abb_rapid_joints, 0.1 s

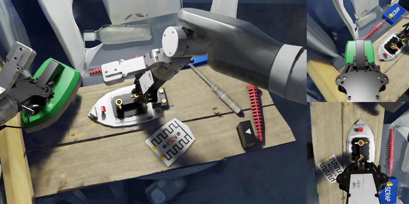R joints 88 18 -109 -68 51 29 47, 484 24 133, -1 43 -90, 100 3 0, 16. L joints -69 65 81 -93 -69 35 -17, 535 233 196, 54 -46 -71, -65 -76 0, 22. Camera 124 68 1119, 32 -7 -95, -22 -97 0
T_ROB_R: MoveAbsJ [88.2,17.5,-108.8,-67.6,50.9,29.4,47.3], vmax, fine, tool0;
T_ROB_R: g_MoveTo 15.5;
T_ROB_L: MoveAbsJ [-69.3,64.6,80.8,-93.5,-69.4,35.1,-16.8], vmax, fine, tool0;
T_ROB_L: g_MoveTo 21.9;

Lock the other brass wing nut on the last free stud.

T_ROB_R: MoveAbsJ [87.4,17.1,-109.0,-66.8,50.7,28.8,46.8], vmax, fine, tool0;
T_ROB_R: g_MoveTo 0.0;
T_ROB_L: g_MoveTo 0.0;
